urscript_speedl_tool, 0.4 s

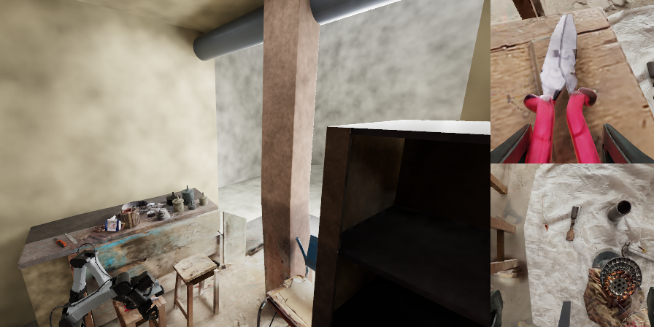R -466 965 959, 33 89 31, 67 1 -75, 98. L -698 1243 1292, 66 66 36, 46 1 -89, 47. Camera 1274, 0 22 98, 100 0 0

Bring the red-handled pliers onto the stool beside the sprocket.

speedl(in_tool([0.000, 0.000, 0.000, 0.00, 0.00, 0.00]), a=5) # right
rq_move(0) # right
speedl(in_tool([-0.029, -0.002, 0.023, 0.00, -0.01, 0.00]), a=5) # left
rq_move(250) # left
